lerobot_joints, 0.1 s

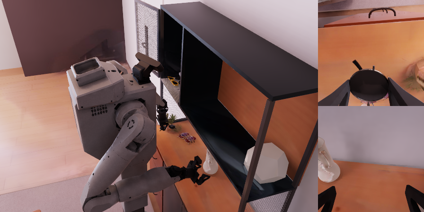R joints 44 -3 -3 133 -4 -20 1, 366 -238 303, 93 2 -36, 2 -100 0, 89. L joints 44 75 -85 -108 -72 -45 34, 393 372 174, 3 -3 -100, 19 98 -3, 48. Torso joints -65. Base. Head 17 57. Camera -326 -1144 1521, 34 75 -56, 91 -41 0
{"right_j1.pos": 43.8, "right_j2.pos": -3.4, "right_j3.pos": -2.6, "right_j4.pos": 132.6, "right_j5.pos": -4.0, "right_j6.pos": -20.2, "right_j7.pos": 0.6, "right_grip.pos": 99, "left_j1.pos": 44.0, "left_j2.pos": 75.1, "left_j3.pos": -84.6, "left_j4.pos": -107.7, "left_j5.pos": -72.4, "left_j6.pos": -45.3, "left_j7.pos": 33.8, "left_grip.pos": 54, "t1.pos": -65.0, "forward.pos": 0.0, "left.pos": 0.0, "turn_left.pos": 0.0, "pan.pos": 17.4, "tilt.pos": 57.5}

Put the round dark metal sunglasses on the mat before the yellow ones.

{"right_j1.pos": 43.8, "right_j2.pos": -3.4, "right_j3.pos": -2.6, "right_j4.pos": 132.6, "right_j5.pos": -4.0, "right_j6.pos": -20.2, "right_j7.pos": 0.6, "right_grip.pos": 99, "left_j1.pos": 45.0, "left_j2.pos": 79.0, "left_j3.pos": -82.8, "left_j4.pos": -111.0, "left_j5.pos": -62.2, "left_j6.pos": -43.2, "left_j7.pos": 40.3, "left_grip.pos": 49, "t1.pos": -65.0, "forward.pos": 0.0, "left.pos": 0.0, "turn_left.pos": 0.0, "pan.pos": 17.4, "tilt.pos": 57.5}
